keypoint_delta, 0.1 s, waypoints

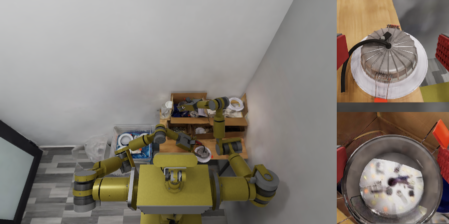R 106 1072 800, -43 72 55, 79 1 61, 79. L 225 1179 493, 78 61 -13, -17 0 -98, 81. Camera 1258, 0 83 56, 100 0 0

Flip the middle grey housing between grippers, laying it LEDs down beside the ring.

R497483482499498493473491500 L501499499499500497499501506
